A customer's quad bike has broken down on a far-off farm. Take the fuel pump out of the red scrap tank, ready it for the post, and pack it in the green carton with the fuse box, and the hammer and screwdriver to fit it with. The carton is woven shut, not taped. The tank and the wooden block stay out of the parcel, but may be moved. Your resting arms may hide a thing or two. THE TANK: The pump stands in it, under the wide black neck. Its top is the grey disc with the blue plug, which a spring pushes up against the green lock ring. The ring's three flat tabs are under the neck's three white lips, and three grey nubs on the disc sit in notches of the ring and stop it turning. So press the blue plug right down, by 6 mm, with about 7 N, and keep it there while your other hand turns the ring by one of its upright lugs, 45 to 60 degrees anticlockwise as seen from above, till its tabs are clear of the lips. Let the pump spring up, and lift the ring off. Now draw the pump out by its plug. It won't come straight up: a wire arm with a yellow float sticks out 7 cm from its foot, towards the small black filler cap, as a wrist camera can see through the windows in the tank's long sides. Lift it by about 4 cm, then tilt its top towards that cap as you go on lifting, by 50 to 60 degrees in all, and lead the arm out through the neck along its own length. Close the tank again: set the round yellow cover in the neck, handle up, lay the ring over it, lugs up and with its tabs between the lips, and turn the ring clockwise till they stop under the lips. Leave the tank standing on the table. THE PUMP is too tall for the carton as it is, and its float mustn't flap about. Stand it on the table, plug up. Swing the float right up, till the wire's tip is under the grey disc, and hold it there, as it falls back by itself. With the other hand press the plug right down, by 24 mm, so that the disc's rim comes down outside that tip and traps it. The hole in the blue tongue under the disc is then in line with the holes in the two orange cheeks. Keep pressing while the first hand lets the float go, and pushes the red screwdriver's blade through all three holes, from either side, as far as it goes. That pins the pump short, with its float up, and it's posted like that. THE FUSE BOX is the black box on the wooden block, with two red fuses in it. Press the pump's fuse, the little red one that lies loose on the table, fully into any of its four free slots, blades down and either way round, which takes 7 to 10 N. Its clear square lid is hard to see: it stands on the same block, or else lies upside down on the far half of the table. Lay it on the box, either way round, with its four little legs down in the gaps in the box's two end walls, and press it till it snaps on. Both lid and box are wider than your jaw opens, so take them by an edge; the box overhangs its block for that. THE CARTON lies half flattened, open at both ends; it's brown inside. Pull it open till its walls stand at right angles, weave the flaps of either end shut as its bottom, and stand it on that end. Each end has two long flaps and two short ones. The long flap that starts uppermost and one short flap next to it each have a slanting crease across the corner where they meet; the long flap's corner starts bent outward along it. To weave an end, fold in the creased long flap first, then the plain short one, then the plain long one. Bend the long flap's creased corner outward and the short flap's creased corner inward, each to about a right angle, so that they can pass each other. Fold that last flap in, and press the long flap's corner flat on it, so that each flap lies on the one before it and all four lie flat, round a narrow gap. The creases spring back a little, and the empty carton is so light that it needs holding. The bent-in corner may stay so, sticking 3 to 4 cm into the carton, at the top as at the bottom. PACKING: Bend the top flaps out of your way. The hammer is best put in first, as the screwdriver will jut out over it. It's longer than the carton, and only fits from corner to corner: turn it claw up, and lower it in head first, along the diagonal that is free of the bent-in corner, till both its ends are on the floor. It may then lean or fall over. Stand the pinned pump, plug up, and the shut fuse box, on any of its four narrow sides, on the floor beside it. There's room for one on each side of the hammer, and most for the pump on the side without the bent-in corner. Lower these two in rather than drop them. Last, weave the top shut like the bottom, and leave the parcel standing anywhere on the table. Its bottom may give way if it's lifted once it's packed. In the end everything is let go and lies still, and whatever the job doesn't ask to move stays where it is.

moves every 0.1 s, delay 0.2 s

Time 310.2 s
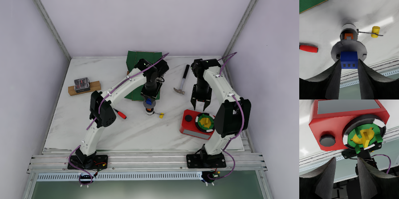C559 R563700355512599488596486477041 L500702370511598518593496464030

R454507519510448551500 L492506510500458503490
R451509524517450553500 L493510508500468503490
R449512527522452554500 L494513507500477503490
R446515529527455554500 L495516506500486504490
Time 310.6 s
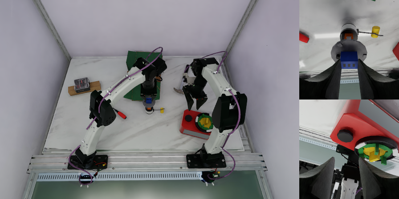C559 R555703357480596480593525526046 L499703371505598520600495499030

R445520527530456554500 L495519504500491504490
R443524526534459554500 L496518504500494504490
R441525528537461554500 L497517505501495503490
R440524530541465553500 L498512506502496502490
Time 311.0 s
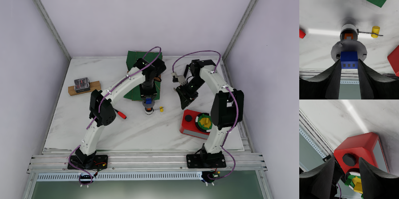C559 R544708362450584481556548567046 L498706372501598519599497511030

R440522532543469552500 L498512506502496502490
R452512525534479541500 L497507506502496502490
R465500519524487531500 L497504505503496502490
R476490514515494522500 L497502505503497502490
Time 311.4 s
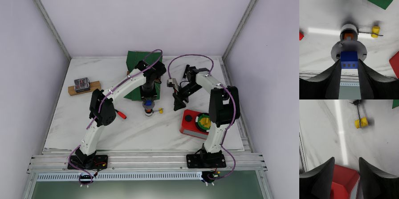C559 R533719367427566481511538592046 L498709372500598518599498512030

R482488508508497518500 L496502504502497502490
R485489504504499515500 L496500504502497502490
R486490502502500514500 L496500504502497502490
R487491502501501513500 L496500504502497502490
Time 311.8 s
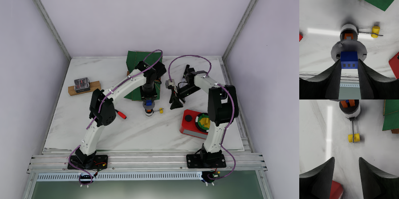C559 R529721371421559484499525597046 L498710372500598519599497513030

R487491501501501512500 L496500504502497502490
R488491500500501512500 L496500504502497502490
R488491499500501512500 L496500504502497502490
R488491499499501512500 L496500503502498502490
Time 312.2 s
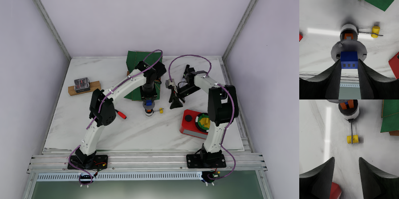C559 R528720372420558484498523597046 L498710372500598519599497513029

R488491499499501512500 L497500502
R488491498499501512500
R488491499499501512500
R488491499499501512500
